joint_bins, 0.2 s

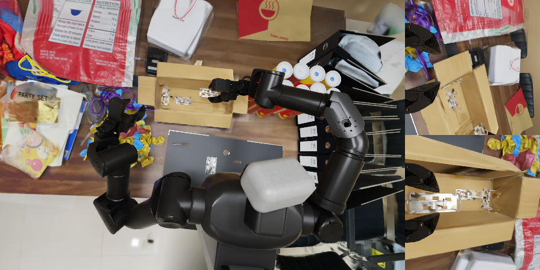R joints 70 -172 -55 -91 -81 24 17, 447 128 177, 8 48 -87, 98 10 14, 42. L joints 28 28 53 -149 8 81 -59, 321 445 242, 68 -18 -71, -26 -97 0, 55. Camera 150 249 1158, 9 -12 -99, 15 -98 13

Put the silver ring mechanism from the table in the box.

128 128 128 127 128 128 127 0 128 128 128 128 128 128 128 153
